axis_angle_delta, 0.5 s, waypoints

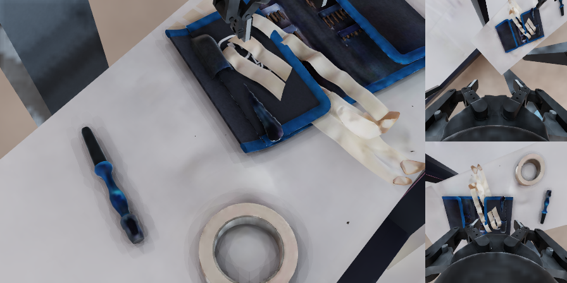R 404 -156 164, -1 1 -100, -33 -94 -1, 85. L 327 253 408, 1 0 -100, -66 -75 -1, 85. Camera 588 -472 579, -30 34 -89, 75 66 0

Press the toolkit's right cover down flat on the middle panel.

right position: 0.0 -0.2 0.3; rotation: -0.95 0.31 -0.03 0.4; gripper: 8.5
